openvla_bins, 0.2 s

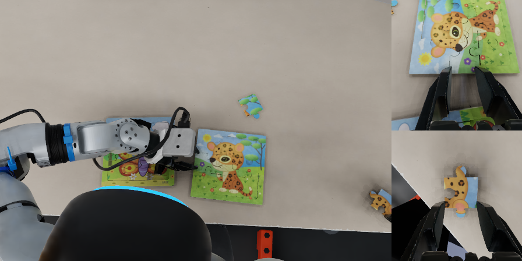R 381 149 630, -25 11 96, 65 -72 25, 40. L -4 58 673, 74 29 61, -11 94 -32, 29. Camera 672, 0 -31 -95

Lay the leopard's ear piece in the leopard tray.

127 128 128 127 128 127 115 128 128 128 128 128 128 94
